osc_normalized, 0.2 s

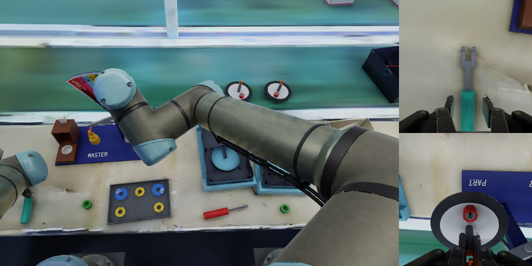R 440 145 184, 42 3 -91, -7 100 0, 13. L 242 525 53, 0 0 -100, 19 -98 0, 43. Camera 4 1 799, 53 -5 -85, -3 -100 4

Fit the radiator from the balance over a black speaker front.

[-0.019, -0.002, 0.006, 0.000, 0.000, 0.000, 1.00, 0.000, 0.000, 0.000, 0.000, 0.000, 0.000, 0.04]
